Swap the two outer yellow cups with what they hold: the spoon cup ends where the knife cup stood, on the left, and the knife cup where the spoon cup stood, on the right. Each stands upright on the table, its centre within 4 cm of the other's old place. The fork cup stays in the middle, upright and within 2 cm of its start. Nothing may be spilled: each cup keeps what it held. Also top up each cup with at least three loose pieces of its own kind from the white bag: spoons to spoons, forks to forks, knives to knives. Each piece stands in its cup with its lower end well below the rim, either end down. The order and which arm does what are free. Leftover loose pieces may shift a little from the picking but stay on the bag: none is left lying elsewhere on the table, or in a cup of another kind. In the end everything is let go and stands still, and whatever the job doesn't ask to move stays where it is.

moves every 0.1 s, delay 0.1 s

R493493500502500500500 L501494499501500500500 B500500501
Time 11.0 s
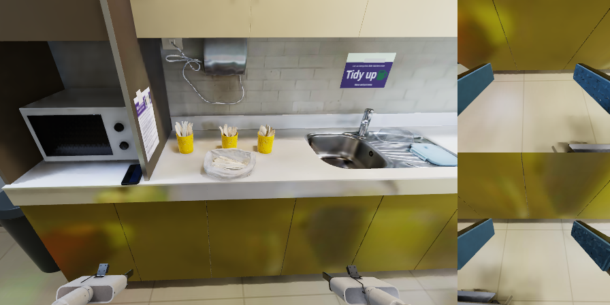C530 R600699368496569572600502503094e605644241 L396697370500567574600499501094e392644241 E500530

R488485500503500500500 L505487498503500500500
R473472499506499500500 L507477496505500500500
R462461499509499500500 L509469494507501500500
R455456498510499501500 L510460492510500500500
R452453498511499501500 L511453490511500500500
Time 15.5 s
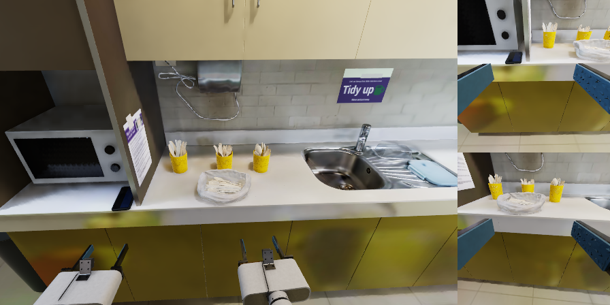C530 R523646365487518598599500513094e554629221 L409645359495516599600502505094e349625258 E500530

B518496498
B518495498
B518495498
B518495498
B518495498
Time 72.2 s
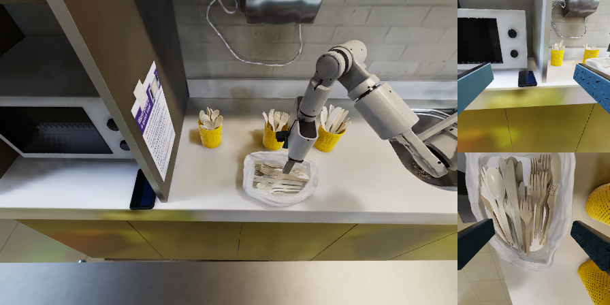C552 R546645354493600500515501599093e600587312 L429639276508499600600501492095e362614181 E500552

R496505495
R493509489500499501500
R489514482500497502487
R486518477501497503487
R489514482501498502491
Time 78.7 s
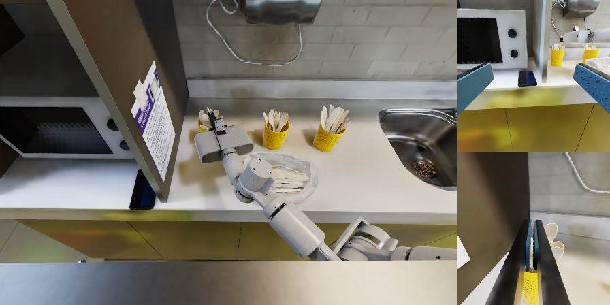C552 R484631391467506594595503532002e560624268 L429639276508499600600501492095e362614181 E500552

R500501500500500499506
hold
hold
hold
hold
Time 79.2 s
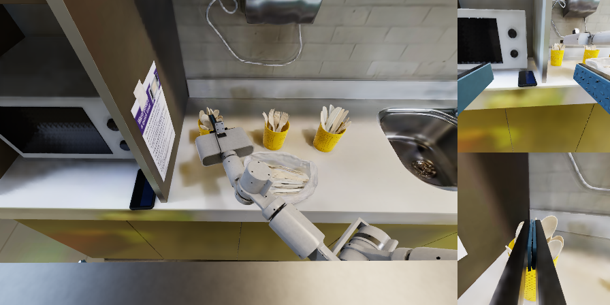C552 R484633391467506594595502532000e561625268 L429639276508499600600501492095e362614181 E500552

R502500493500500500490
R505499485
R511502478495497494500
R515504474491494488500e551513516
R521507474486492484514e560503536
R527510478483492480510
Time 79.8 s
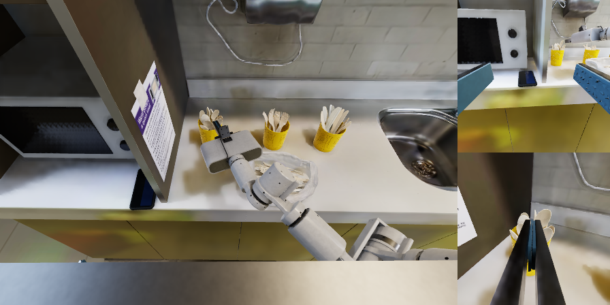C552 R490633381464519591592492538003e573629270 L429639276508499600600501492095e362614181 E500552

R529508482483492480521
R528508484483491480515
R529508485482490481522
R528506486482489483515
R529506487482488484521
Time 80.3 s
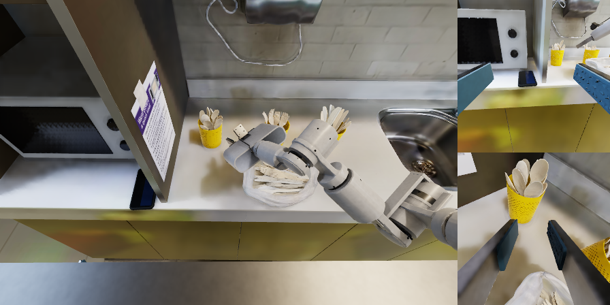C552 R505638371465561571577475559038e591618291 L429639276508499600600501492095e362614181 E500552

R528505487482487484515
R529505486482486485520
R529505486482485486514
R530506485482484486520
R530504485483484486515
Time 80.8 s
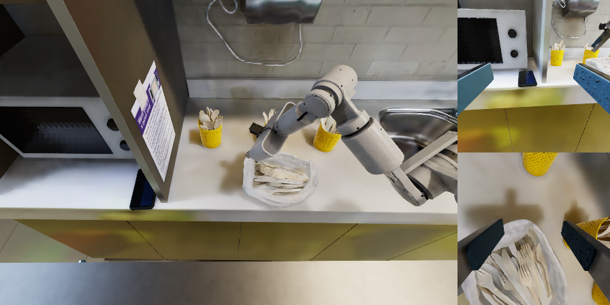C552 R521642364473589536549481585074e596601305 L429639276508499600600501492095e362614181 E500552

R532504485484483487515
R534505484485483488509
R533505485488487491500
R531504486491489493500
R523503491495493495500
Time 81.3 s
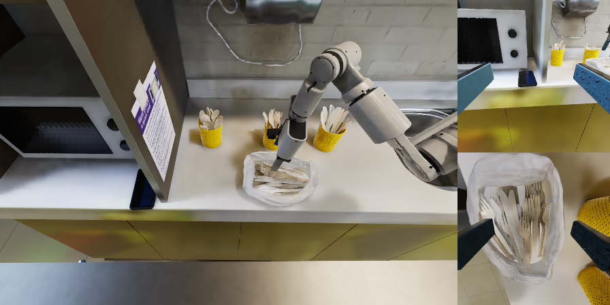C552 R539644356489599504519498598093e597589311 L429639276508499600600501492095e362614181 E500552

R514502495498497497500
R506502498
hold
hold
hold
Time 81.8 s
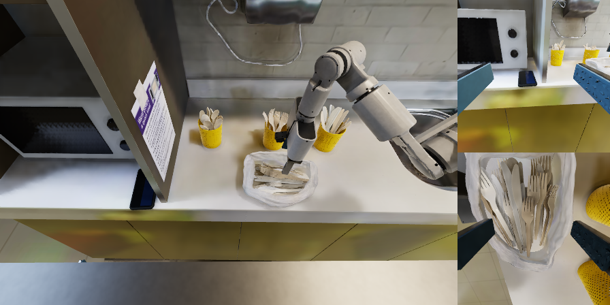C552 R545645354493600501515501599093e599589311 L429639276508499600600501492095e362614181 E500552

R496504494500499501496
R493508488500498502500
R489514481499497503488
R486518476500497503489
R489514482500498502492
R493509489500498501495
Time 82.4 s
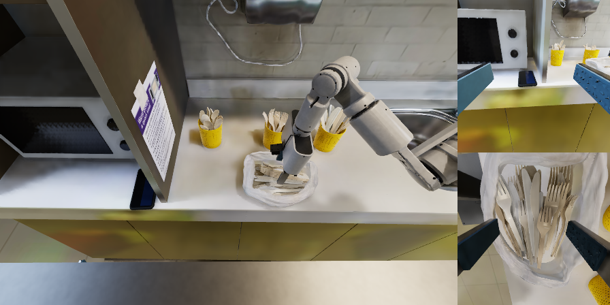C552 R540651345489599500510501599080e601595309 L429639276508499600600501492095e362614181 E500552

R497504495
R500501498
R500500500
hold
hold
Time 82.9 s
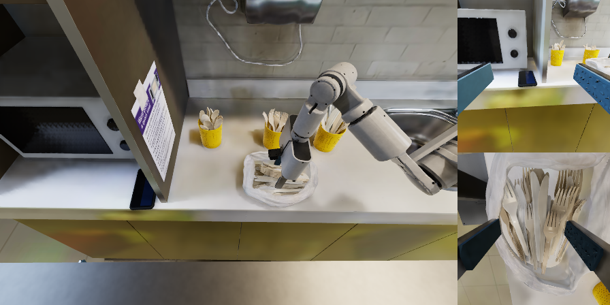C552 R539652343488599500509501600078e601596308 L429639276508499600600501492095e362614181 E500552

R503505505498501500485
R507508510497502499485
R509510513497503498472
R510512515497503498477
R508514513498503498476
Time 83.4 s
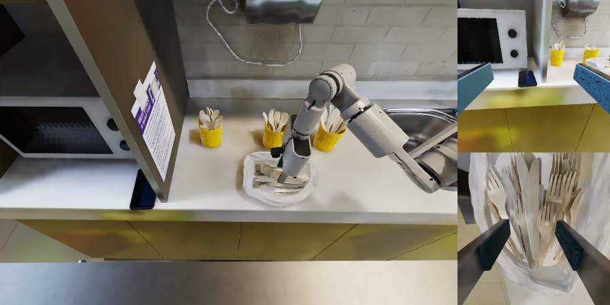C552 R543656348491599496512505599050e600596308 L429639276508499600600501492095e362614181 E500552

R506515510499502499485
R503514505499501500493
R500513501
R499510499
R500508499
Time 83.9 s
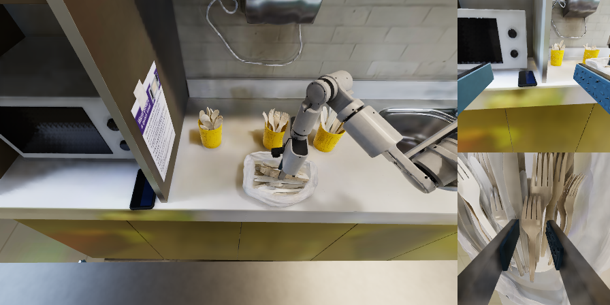C552 R545663351491599495515507599031e599596308 L429639276508499600600501492095e362614181 E500552

R500507500
R499506500
R499504500500499500493
R500502500500499500493
R500501500500500500493
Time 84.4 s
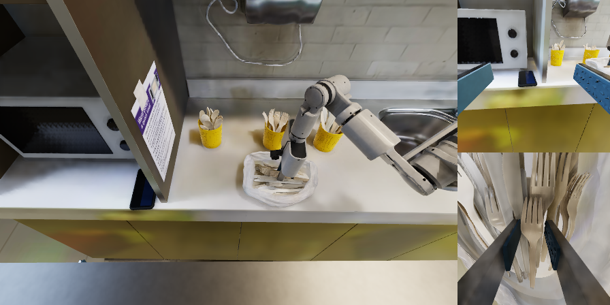C552 R544665351491599495515506599027e598597308 L429639276508499600600501492095e362614181 E500552

R500500500500500500495
R500494500
R500487500
R501481500
R500477500500500500506
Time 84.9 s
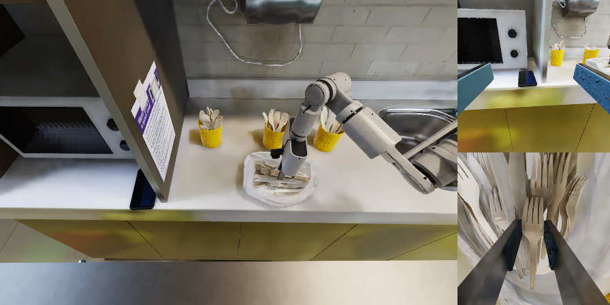C552 R544662351492599495514507599025e598596308 L429639276508499600600501492095e362614181 E500552

R500481501
R500486501
R500493500
hold
hold
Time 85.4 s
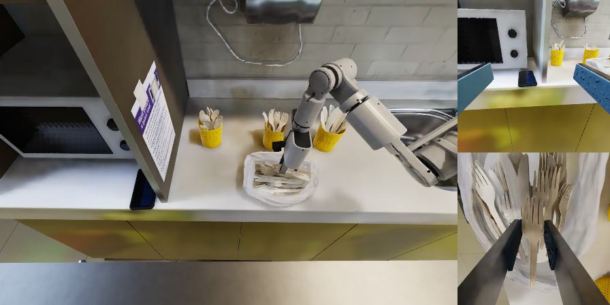C552 R544655351491599495514506599025e599592310 L429639276508499600600501492095e362614181 E500552

hold
R499491502502502502500
R499482504505504505500
R499469516511505512500
R500459527515506517500
R501459533516508520500
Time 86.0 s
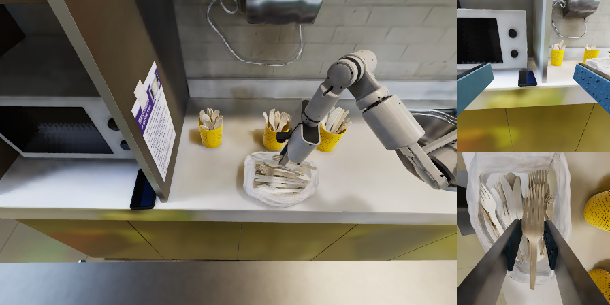C552 R543644356478597507520497598025e606594308 L429639276508499600600501492095e362614181 E500552

R501461536517509522500
R502465534517511522500
R502469532516512522500
R502474528514512522500
R502477526514513522500
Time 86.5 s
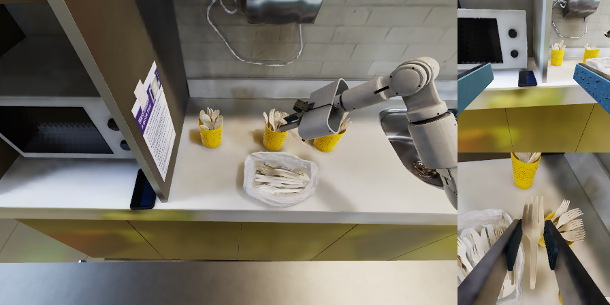C552 R543623375446573543544481588025e622605298 L429639276508499600600501492095e362614181 E500552

R503482523513515522500
R504485520512516521500
R503490517512516520500
R503491514512517520500
R504496511511518519500
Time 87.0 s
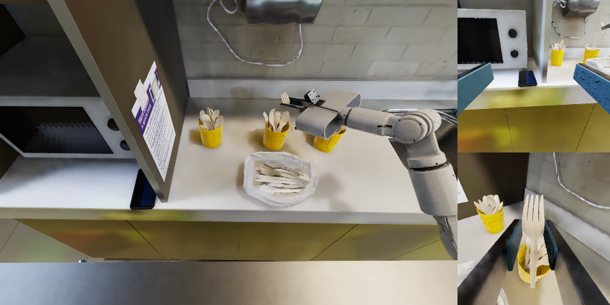C552 R544613387442534574575485565025e621624280 L429639276508499600600501492095e362614181 E500552

R504500509511519518500
R502505506509516515500
R500508505508512512500
R499519505501506505500
R498528505494501500500
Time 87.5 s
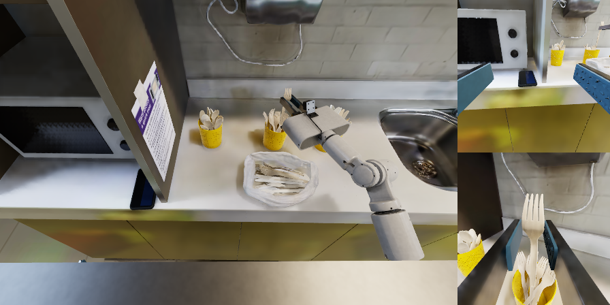C552 R545615391460506592592500540025e602638260 L429639276508499600600501492095e362614181 E500552

R499529506492500499500
R499530506492500498500e491500502
R499529505492500498500e490500502
R499529505492500499500
R499522505495500499500
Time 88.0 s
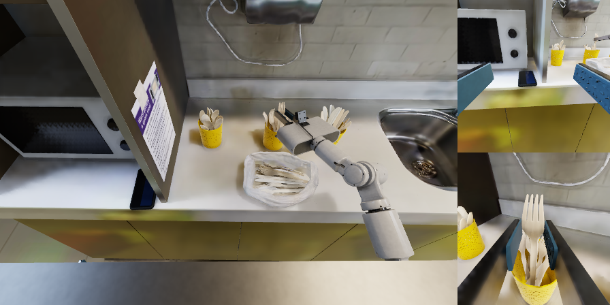C552 R545631394461520590592503539025e598638261 L429639276508499600600501492095e362614181 E500552

R499515503496500499500
R500507501
hold
hold
hold
